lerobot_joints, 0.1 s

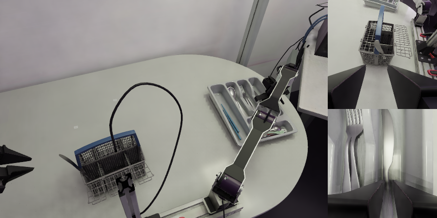R joints -54 169 164 -74 -11 -48, 355 -738 21, 25 -4 -97, -8 -100 2, 15. L joints 25 84 71 -92 46 107, 234 251 248, 14 -71 -69, -98 -20 1, 39. Camera -213 -5 867, 62 -23 -75, -34 -94 0
{"right_j1.pos": -54.3, "right_j2.pos": 168.5, "right_j3.pos": 163.5, "right_j4.pos": -74.3, "right_j5.pos": -10.9, "right_j6.pos": -48.4, "right_grip.pos": 16, "left_j1.pos": 24.6, "left_j2.pos": 83.7, "left_j3.pos": 71.5, "left_j4.pos": -92.1, "left_j5.pos": 45.5, "left_j6.pos": 106.8, "left_grip.pos": 44}

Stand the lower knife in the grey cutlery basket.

{"right_j1.pos": -54.3, "right_j2.pos": 165.9, "right_j3.pos": 158.2, "right_j4.pos": -71.2, "right_j5.pos": -10.4, "right_j6.pos": -48.5, "right_grip.pos": 16, "left_j1.pos": 24.6, "left_j2.pos": 83.7, "left_j3.pos": 71.5, "left_j4.pos": -92.1, "left_j5.pos": 45.5, "left_j6.pos": 106.8, "left_grip.pos": 45}
